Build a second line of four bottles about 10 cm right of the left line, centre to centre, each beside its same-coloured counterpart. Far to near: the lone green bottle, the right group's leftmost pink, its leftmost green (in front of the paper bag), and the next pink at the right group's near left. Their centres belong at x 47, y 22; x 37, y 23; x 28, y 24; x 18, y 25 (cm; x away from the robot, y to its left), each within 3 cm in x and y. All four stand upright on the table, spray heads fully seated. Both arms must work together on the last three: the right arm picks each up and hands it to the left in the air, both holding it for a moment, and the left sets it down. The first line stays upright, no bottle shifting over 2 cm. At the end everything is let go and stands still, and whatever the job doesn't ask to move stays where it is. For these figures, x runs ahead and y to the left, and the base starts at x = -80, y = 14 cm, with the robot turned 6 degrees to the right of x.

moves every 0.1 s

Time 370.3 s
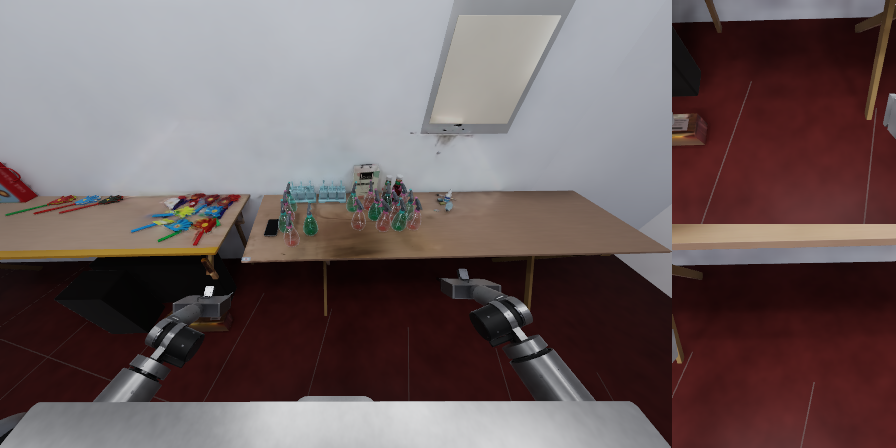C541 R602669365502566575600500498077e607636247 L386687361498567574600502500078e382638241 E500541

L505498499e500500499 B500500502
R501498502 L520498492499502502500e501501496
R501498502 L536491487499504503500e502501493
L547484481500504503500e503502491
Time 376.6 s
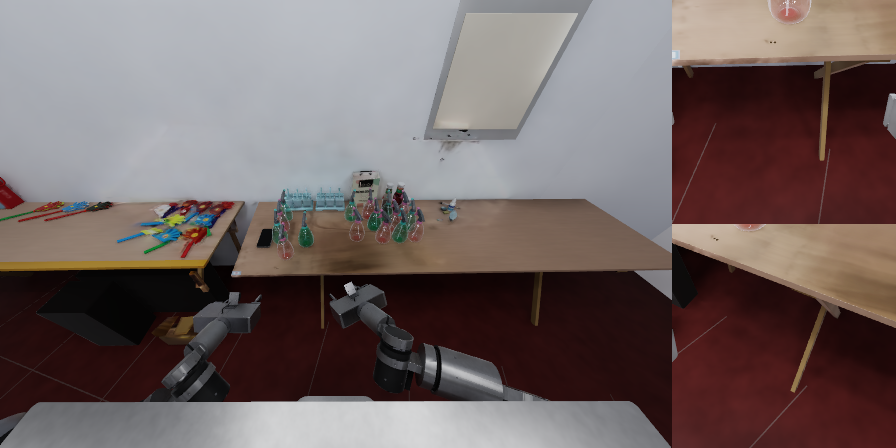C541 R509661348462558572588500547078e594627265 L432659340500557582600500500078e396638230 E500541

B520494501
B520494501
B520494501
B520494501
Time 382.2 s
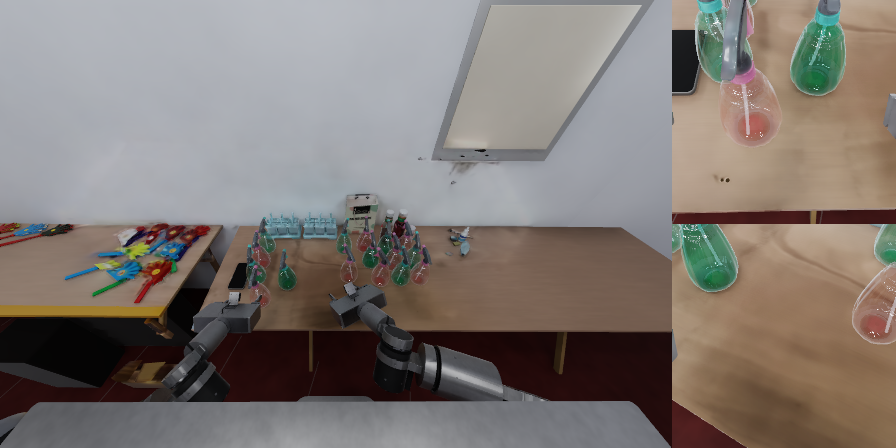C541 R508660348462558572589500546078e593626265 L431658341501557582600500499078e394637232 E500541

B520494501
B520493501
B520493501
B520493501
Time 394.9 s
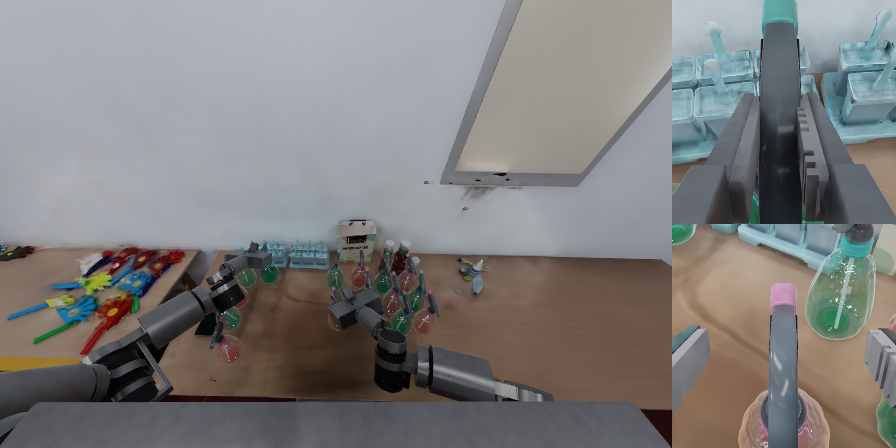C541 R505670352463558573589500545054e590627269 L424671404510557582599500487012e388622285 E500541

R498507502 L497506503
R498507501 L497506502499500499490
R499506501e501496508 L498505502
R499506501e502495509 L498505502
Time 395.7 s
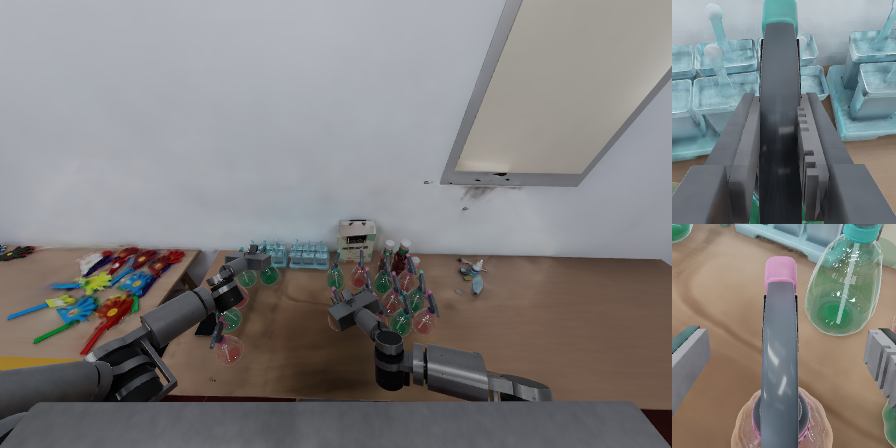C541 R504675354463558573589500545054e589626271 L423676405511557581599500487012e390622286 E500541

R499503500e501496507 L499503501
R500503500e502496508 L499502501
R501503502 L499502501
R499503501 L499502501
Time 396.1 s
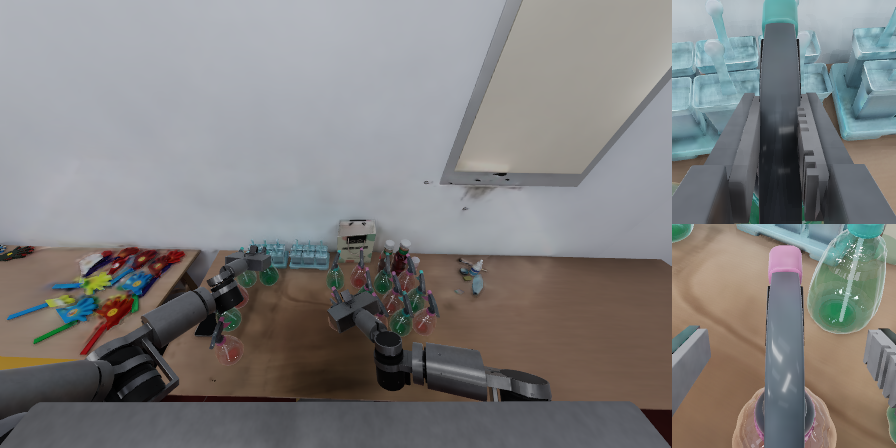C541 R504677354463558573589500546054e590625273 L422677406511557581599500487012e390622286 E500541

R499503500 L499502501
R499502500 L500502501
R500502500 L500502501
R500502500e501496507 L499501500
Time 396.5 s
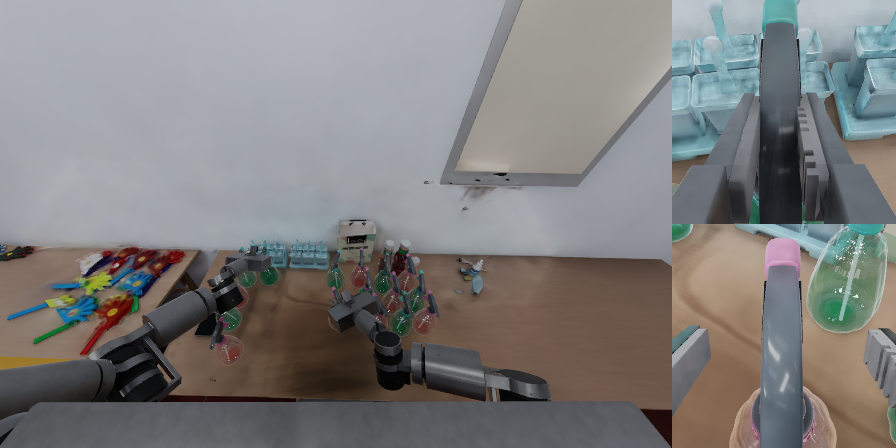C541 R503678354463558573589500546054e589625273 L422678406511557581599500487012e391621287 E500541

R499502500e501495508 L499501500
R501502502 L499502501
R500502501 L499502501
R500502500 L499502500
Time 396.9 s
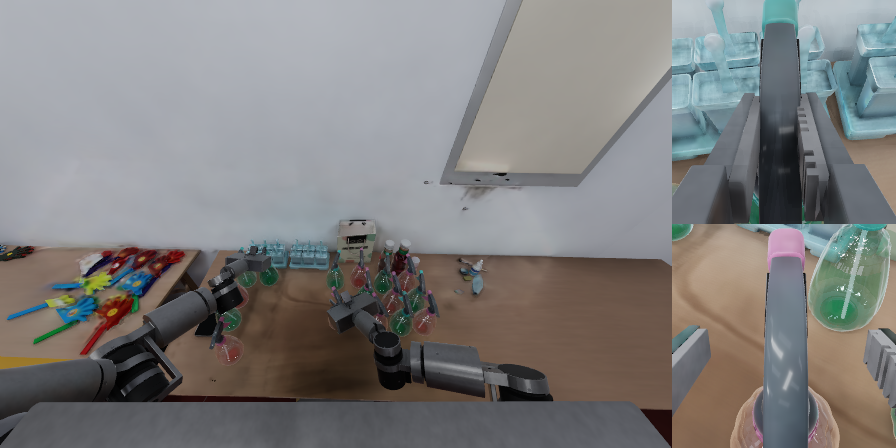C541 R503679354463558573589500546054e589624275 L422679406511557581599500487012e391621287 E500541

R499502500 L499502500
R499502501 L499502501
hold
Re501497506
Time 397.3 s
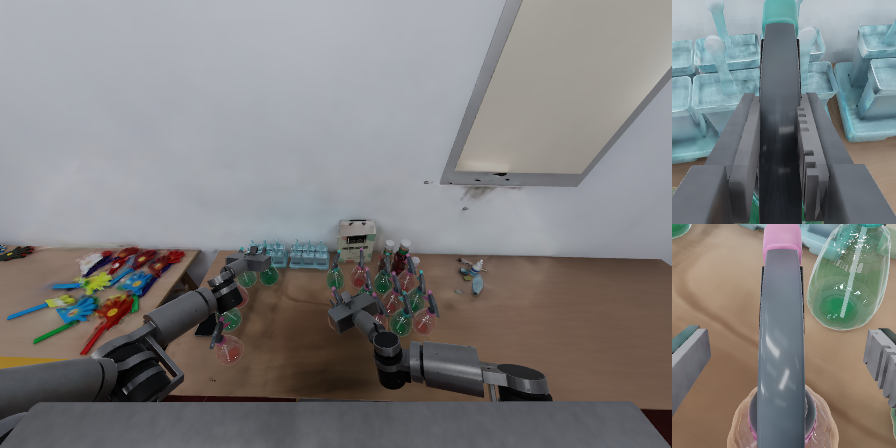C541 R503680354463558573589500546054e589623275 L422679407511557582599500487012e392621287 E500541

Re501497506
hold
hold
hold
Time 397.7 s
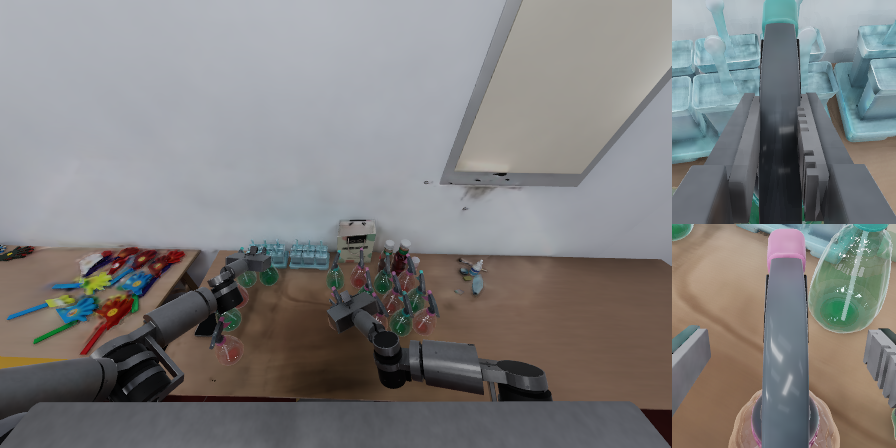C541 R503679354463557573589500546054e589623276 L422679407511557582599500487012e392621287 E500541

hold
R500500500500500500460 L500500500500499500535
R500500500500500500460 L500500500500499500535
R500500500500500500467 L501499500500500500520
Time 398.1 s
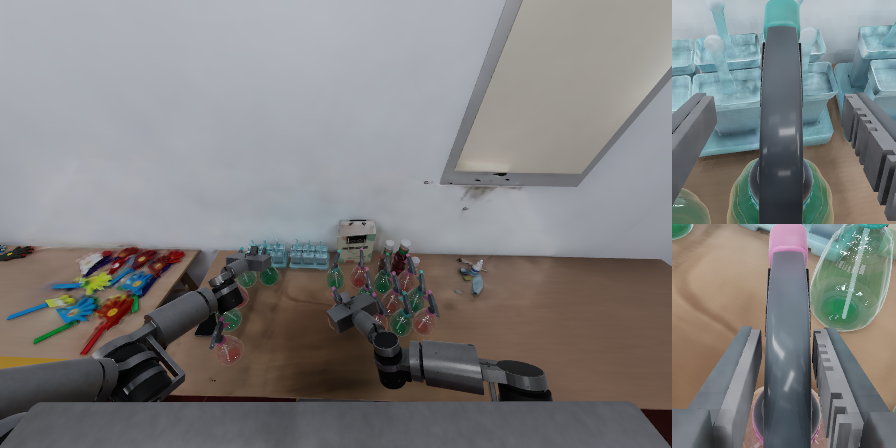C541 R503680354463558573589500546015e589623276 L422679407511557582599499488046e392621287 E500541

R500500500500500500482
R500500500500500500489
R500500500500500500489
R500500500500500500489
L499496496
L499491491
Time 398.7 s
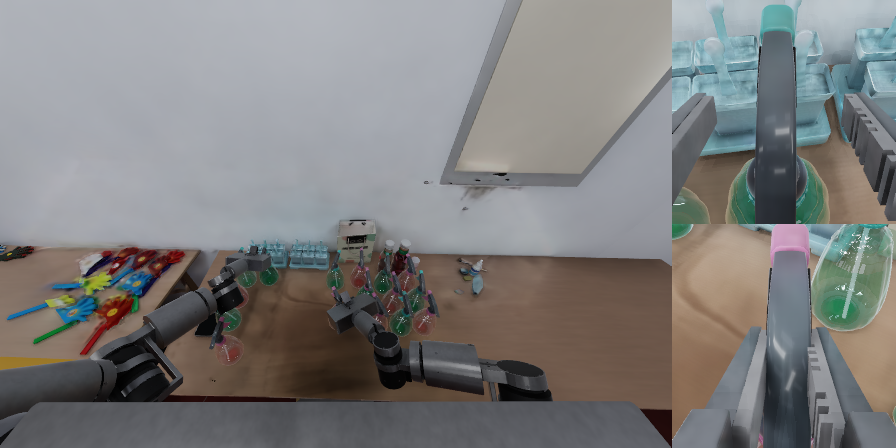C541 R503680354463558573589500546012e589623276 L422678406511557582599499488046e391622286 E500541

L498490490
L498491490
L498491490
L498491490
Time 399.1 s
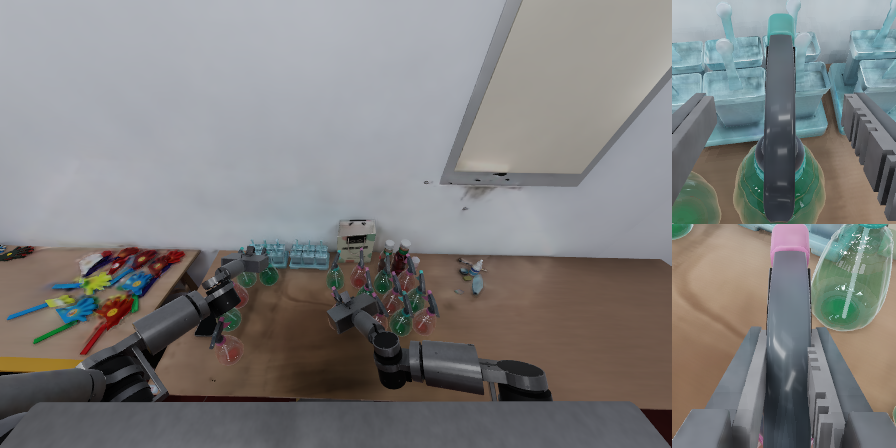C541 R503680354463558573589500546012e589623276 L421674402511557582599499488046e386624283 E500541

Re501496506 L499493492
R499491498e505495509 L500492490
R499482498500499500490 L502489488500501500500
R497474491500496500490 L510484483501503500500
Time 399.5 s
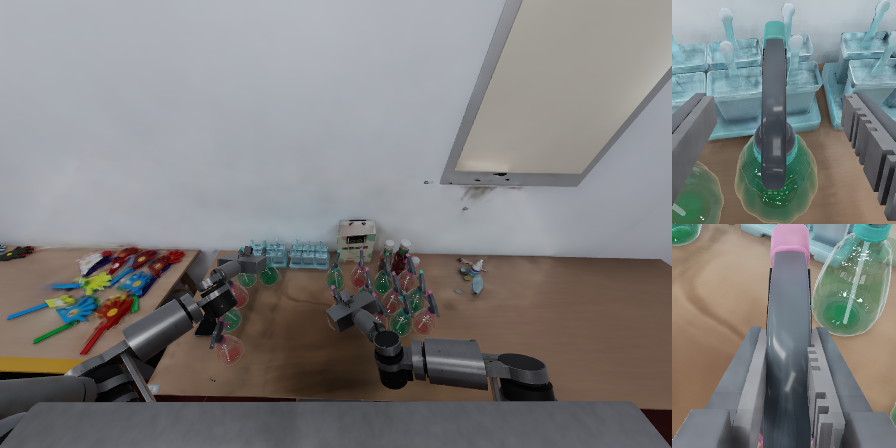C541 R502674352461558572588500548012e591621279 L422668397512556582599499487046e382625279 E500541

R496467485500494500490 L518478480502505500500
R496465482500494500490 L520478479501506499500
R496466482500494500490 L521478481501505499500
R497475486499495500490 L517483486501504500500
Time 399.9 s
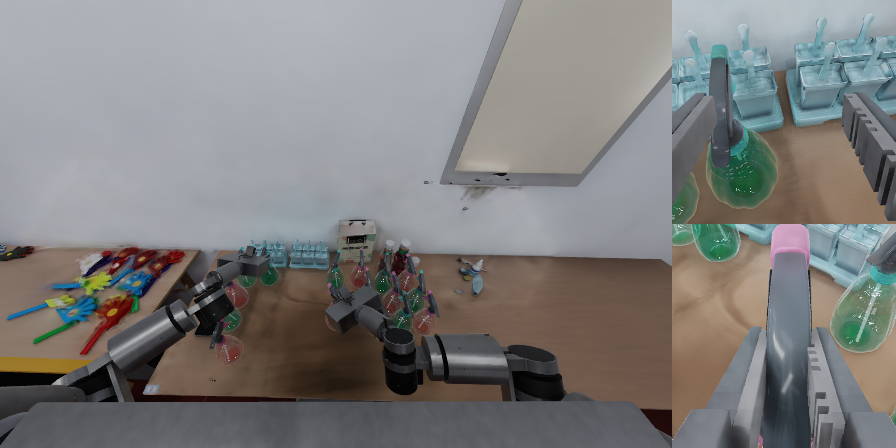C541 R500660346455557568583499555012e597620282 L431659389518554582598499479046e379627276 E500541

R498482489499496500490 L513488489501503500500
R499491494 L506494494
R500499498 L501499498
R500502498
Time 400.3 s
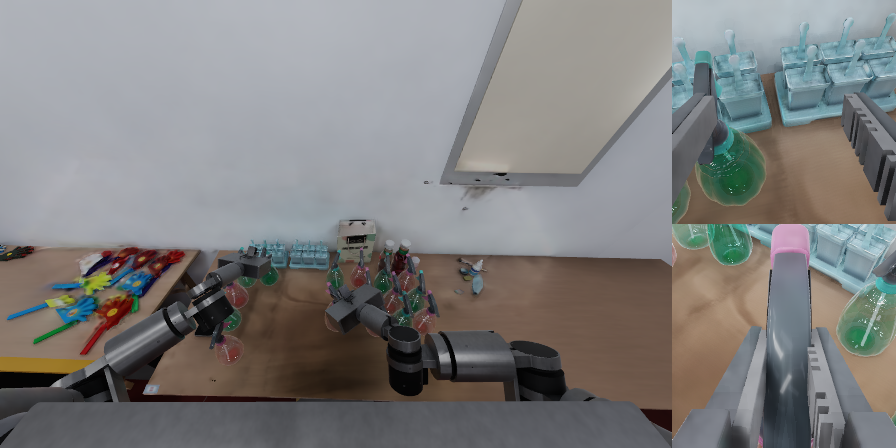C541 R500656344453558567582500558012e598619284 L433657387520554582597498477046e379628274 E500541

R500501498
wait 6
L515506491501504500500e503504494
L552517466503514500500e512514479
L592524434505524500500e522523461
L616519408507529497500e530525448
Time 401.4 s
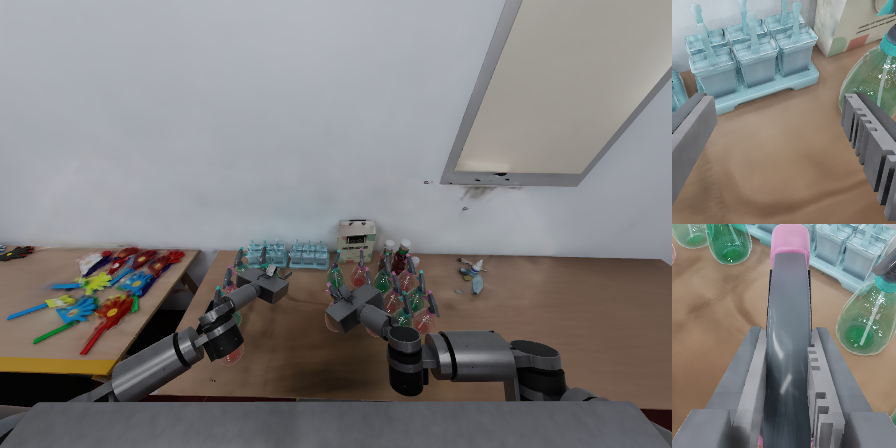C541 R500656344453558567582500557012e598619284 L461664366540549577588501453046e384633264 E500541

L614503399508529494500e531521444
L593489409508523493500e526513451
L559487439505514493500e517507467
L521494477502505497500e506502487
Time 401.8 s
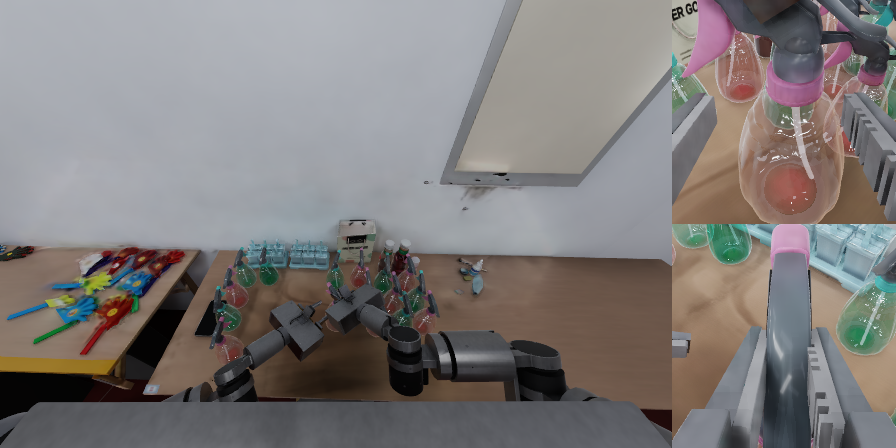C541 R500656344453558567582500557012e598619284 L494661334565537566571500429046e394639247 E500541

L503499496
hold
hold
hold
L504502503
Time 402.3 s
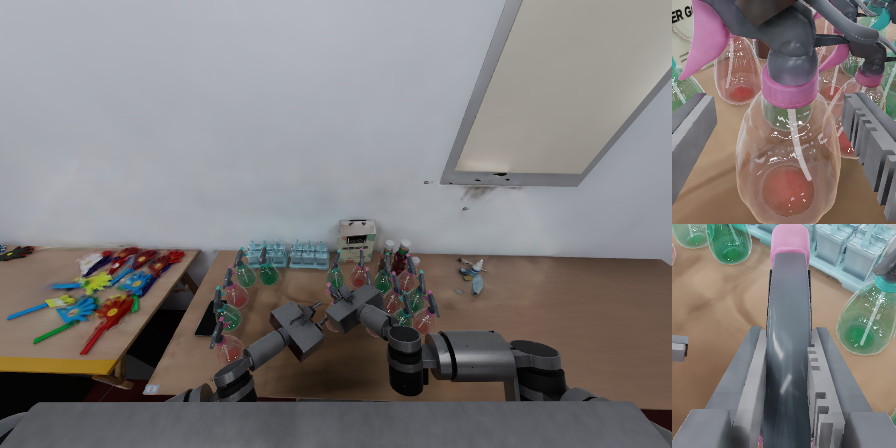C541 R500656344453558567582500557012e598619284 L494661334565537566571500429046e394639246 E500541

L508504506
L508504506
L506504506
L506503505
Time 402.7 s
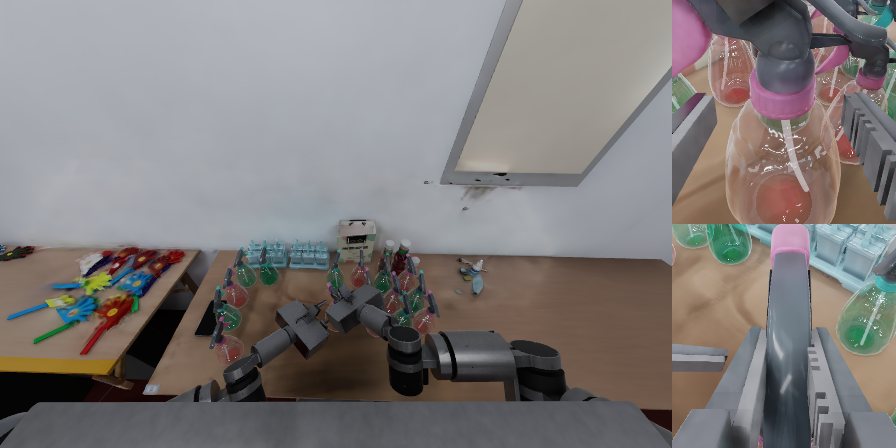C541 R500656344453558567582500557012e598619284 L498663336566537566571500429046e398639247 E500541

L506503505e512500497
L504502504e510500496
L504502503
L504502503
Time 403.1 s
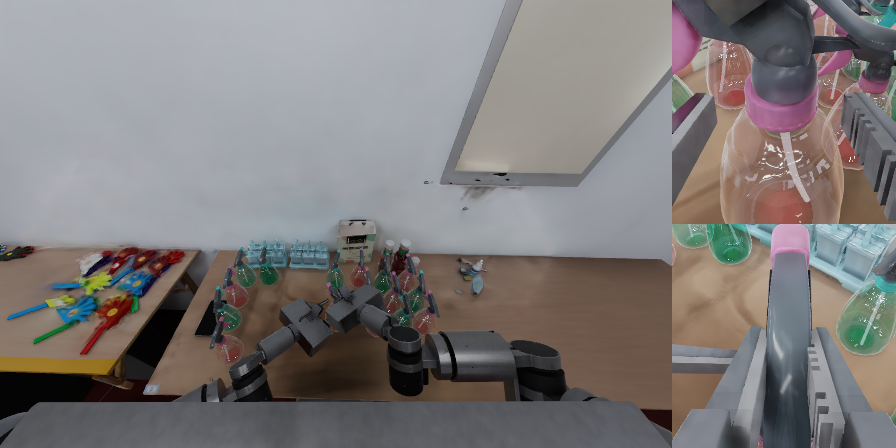C541 R500656344453558567582500557012e598619284 L500665338566537566571500429046e402639247 E500541

L504502503
L504502503
L503501503
L502501502
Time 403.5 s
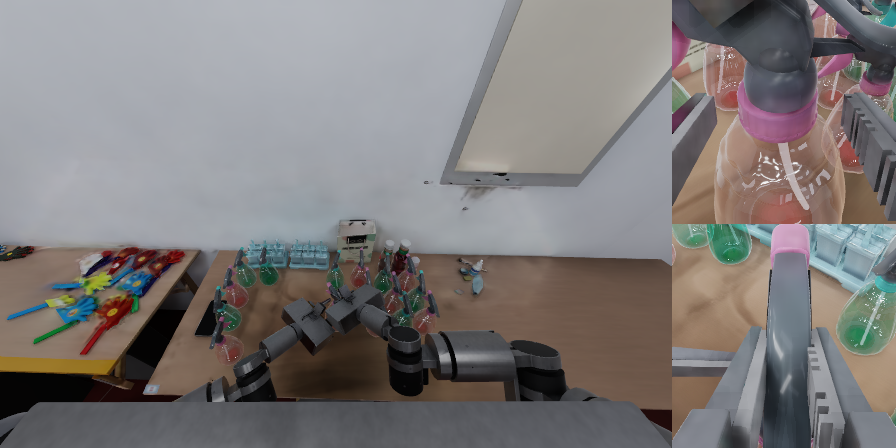C541 R500656344453558567582500557012e598619284 L501665339566537566571500429046e404639248 E500541

L502501502
L503501502
L502501502
L502501502
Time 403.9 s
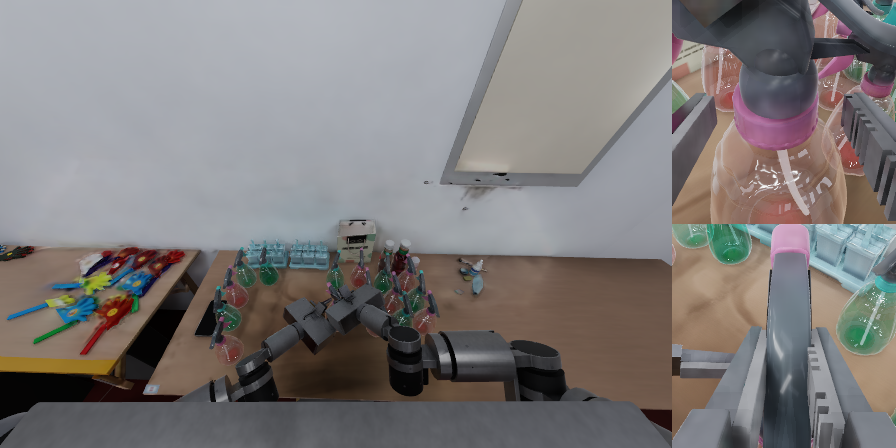C541 R500656344453558567582500557012e598619284 L502666340566537566571500429046e405638248 E500541

L502501502
L501500501
L501500501
L502501502
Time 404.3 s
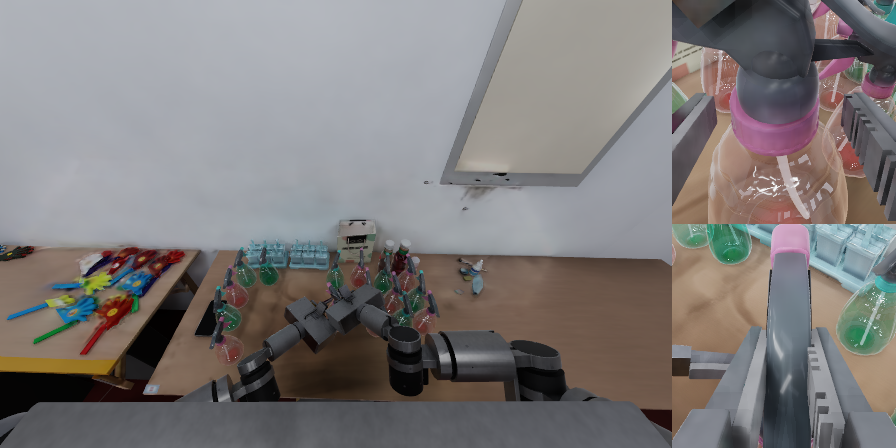C541 R500656344453558567582500557012e598619284 L503667340566537566571500429046e406638248 E500541

L502501502
L502500501
L501501501
L501501502
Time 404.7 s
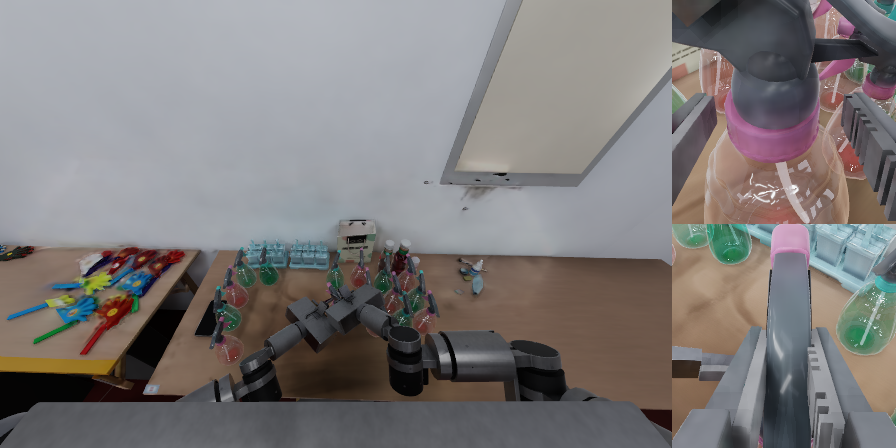C541 R500656344453558567582500557012e598619284 L504667341566537566571500429046e407638249 E500541

L502501502
hold
Le497500504
Le496500504
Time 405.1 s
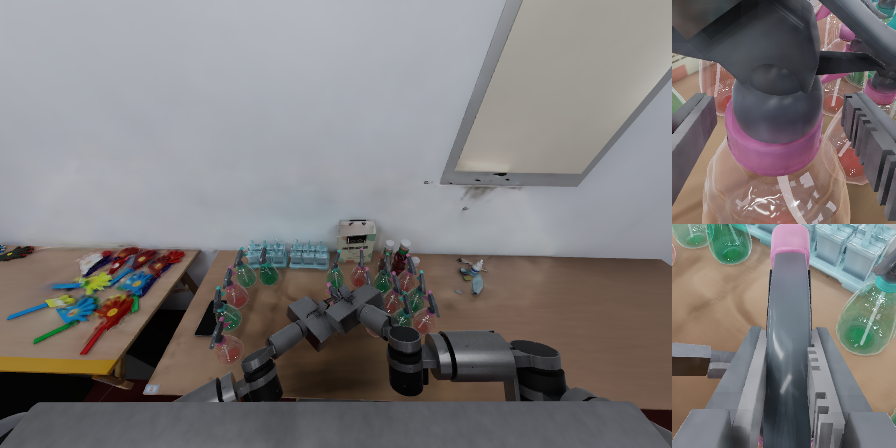C541 R500656344453558567582500557012e598619284 L504667342566537566571499430046e407638249 E500541

hold
hold
hold
L500499500500500500460
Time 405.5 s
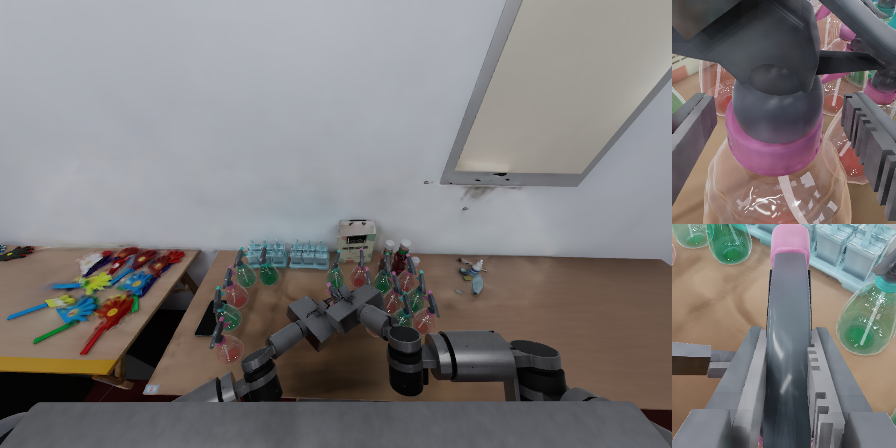C541 R500656344453558567582500557012e598619284 L504667342565537566571500430039e407638250 E500541

L500500500500500500460
L500500500500500500469
L500499500500500500469
L500500500500500500469
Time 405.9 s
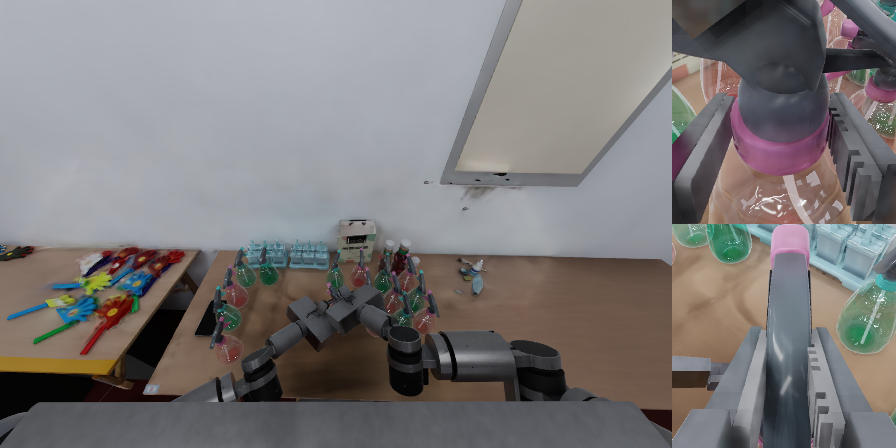C541 R500656344453558567582500557012e598619284 L504667342565537566571500430032e407638250 E500541

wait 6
R500500500500500500529
R500500500500500500529
R500500500500500500516
hold
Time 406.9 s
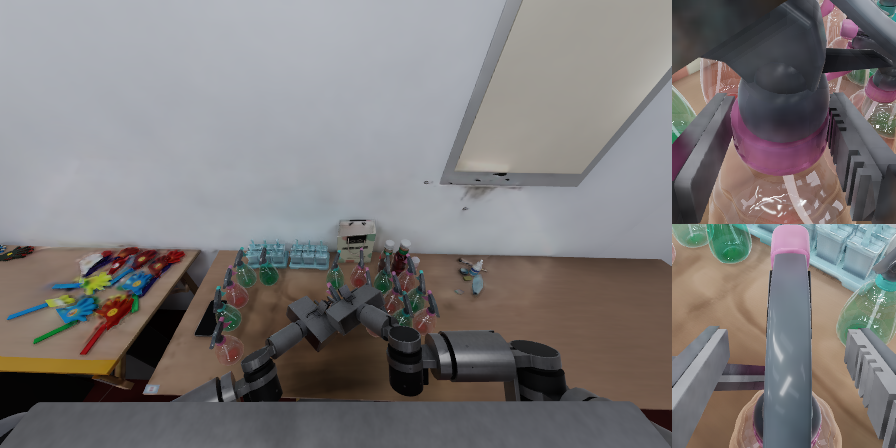C541 R500656344453558567582500557041e599619284 L504667342565537566571500430032e407638250 E500541

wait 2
R505488492
R511476484
R513473482
R514473482
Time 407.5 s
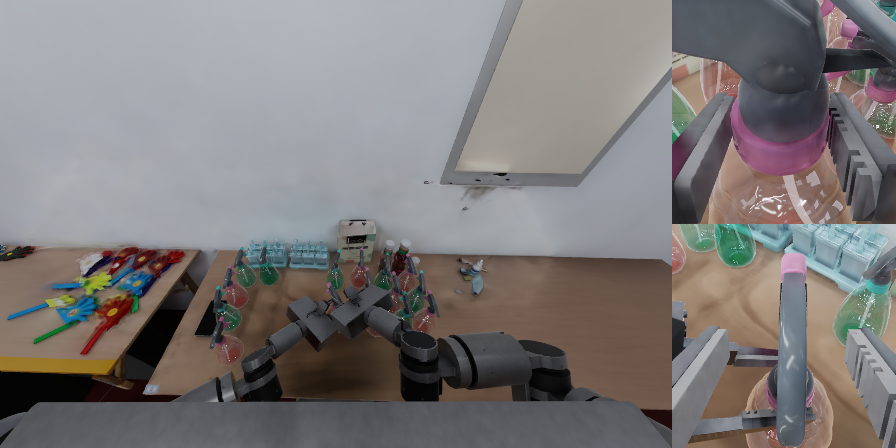C541 R503648338453558567582500558041e601619284 L504667342565537566571500430032e407638250 E500541

R508485490
R502498498
hold
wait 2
R503501505500503500500e498500500
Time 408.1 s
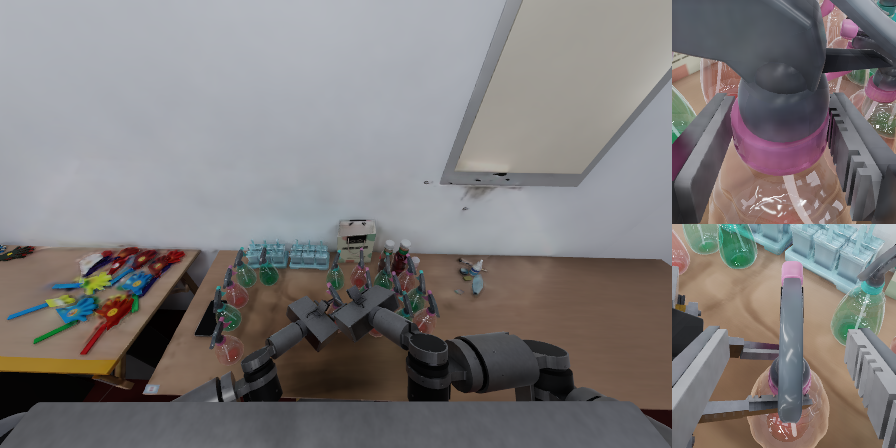C541 R506644336454558567582500557041e602619284 L504667342565537566571500430032e407638250 E500541

R511504518500508500500e496500500
R522507532499515500500e494499501
R535510543498523500500e491499501
R547512549498528500500e488499500
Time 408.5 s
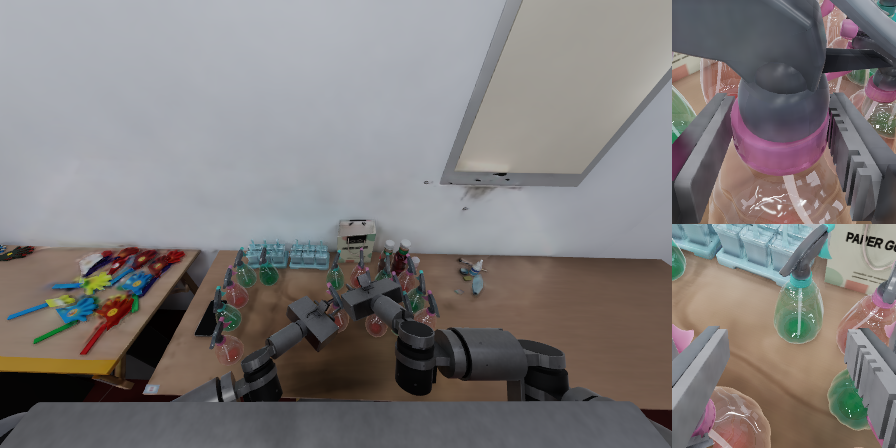C541 R518649351474559576595501532041e599619284 L504667342565537566571500430032e407638250 E500541

R557514549498532500500e488499500
R566515545499535500500e486498500
R572515537500536500500e487498500
R573515525500536500500e487498500
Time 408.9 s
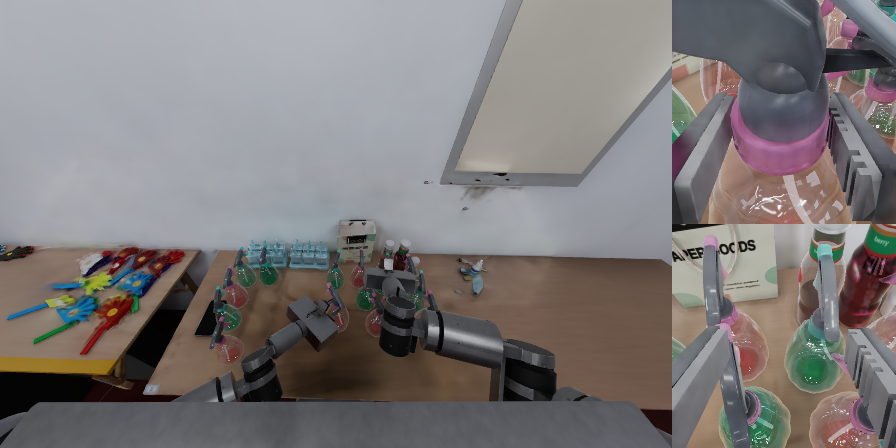C541 R548655369516560578598501479041e594618284 L504667342565537566571500430032e407638250 E500541

R571514514500534500500e487498499
R567514504500531499500e489499499
R559512496501528498500e489498499
R546509493501522497500e491498499
